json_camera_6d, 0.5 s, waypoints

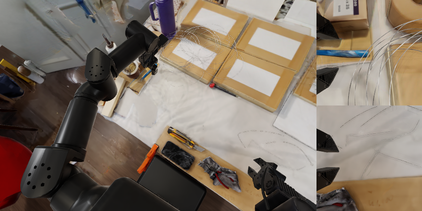R 395 248 704, 20 2 98, -57 82 10, 29. L -53 -213 1015, -3 16 99, 75 65 -8, 56. Camera 915, -16 -32 -94
{"right": {"position": [0.395, 0.248, 0.704], "rotation": [0.800, 0.574, -0.174, -0.566, 0.819, 0.098], "gripper": 0.029}, "left": {"position": [-0.053, -0.213, 1.015], "rotation": [0.655, -0.742, 0.140, 0.755, 0.650, -0.085], "gripper": 0.056}}

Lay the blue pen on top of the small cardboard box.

{"right": {"position": [0.395, 0.247, 0.703], "rotation": [0.801, 0.573, -0.174, -0.565, 0.819, 0.098], "gripper": 0.030}, "left": {"position": [-0.054, -0.211, 1.017], "rotation": [0.651, -0.746, 0.142, 0.759, 0.646, -0.087], "gripper": 0.034}}
